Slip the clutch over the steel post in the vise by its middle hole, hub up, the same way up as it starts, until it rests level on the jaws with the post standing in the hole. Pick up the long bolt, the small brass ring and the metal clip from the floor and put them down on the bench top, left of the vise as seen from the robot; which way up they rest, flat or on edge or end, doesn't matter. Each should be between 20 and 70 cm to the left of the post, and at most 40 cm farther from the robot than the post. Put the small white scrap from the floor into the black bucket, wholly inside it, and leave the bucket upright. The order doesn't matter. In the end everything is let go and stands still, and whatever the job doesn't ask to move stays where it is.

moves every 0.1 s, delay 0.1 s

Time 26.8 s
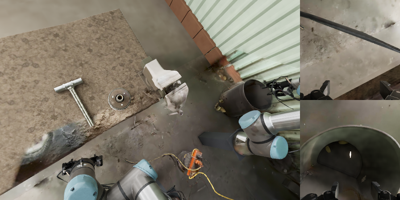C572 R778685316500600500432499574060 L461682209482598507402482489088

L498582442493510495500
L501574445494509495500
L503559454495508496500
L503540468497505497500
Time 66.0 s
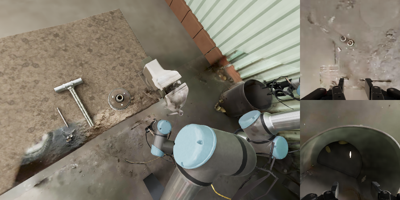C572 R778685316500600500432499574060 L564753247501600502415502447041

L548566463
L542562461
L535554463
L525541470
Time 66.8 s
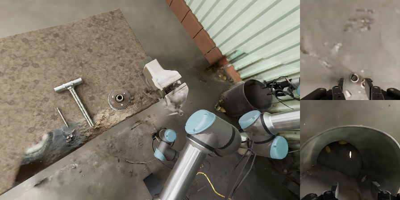C572 R778685316500600500432499574060 L581777233500600500415500447041

L501502499
hold
hold
hold
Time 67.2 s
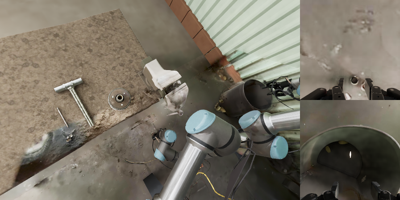C572 R778685316500600500432499574060 L581778232500600500415500447041

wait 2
L500501500
L500503500
L500504500
L499505500
L499505500
L499505500
L499505500
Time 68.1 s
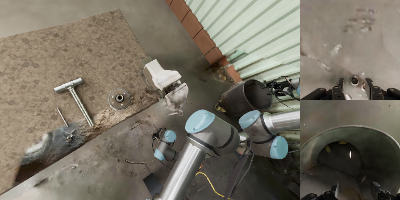C572 R778685316500600500432499574060 L581779232500600500415500447041

L499505500
L500505499
L500504499
L500504499
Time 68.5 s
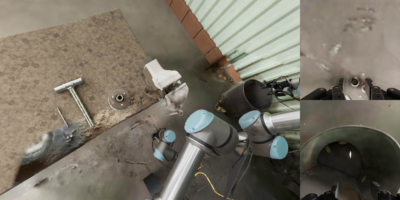C572 R778685316500600500432499574060 L581780232500600500415500447041

L500504500
L500504500
L500504500
L499504500
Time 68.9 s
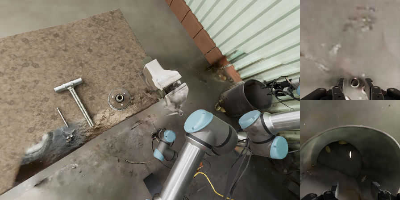C572 R778685316500600500432499574060 L581781232500600500415500447041

L499504500
L499503500
L499502500
hold
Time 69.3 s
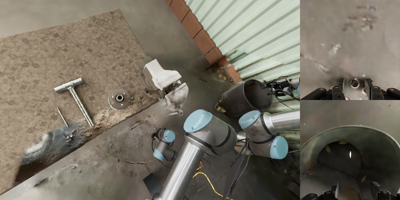C572 R778685316500600500432499574060 L581782232500600500415500447041

hold
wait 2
L500500500499500500460
L501500500499500500460
L501500499499500500460
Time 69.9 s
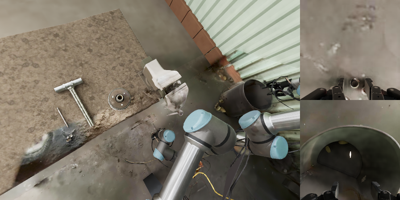C572 R778685316500600500432499574060 L581782232500600500415500447041

hold
L502499500500500500470
L501499501500500500484
L501499501500500500485
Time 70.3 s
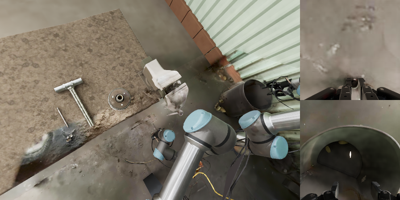C572 R778685316500600500432499574060 L581782232500600500415500447016

L500499500500500500485
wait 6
L499498502
L496491508501497500490
L492479516501494500490
L484464526501489500490
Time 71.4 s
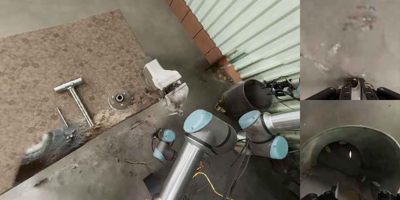C572 R778685316500600500432499574060 L581781233500600500416500446016

L475448535501485500490
L464431541501480500490
L452416543501476500490
L439402541501472500490
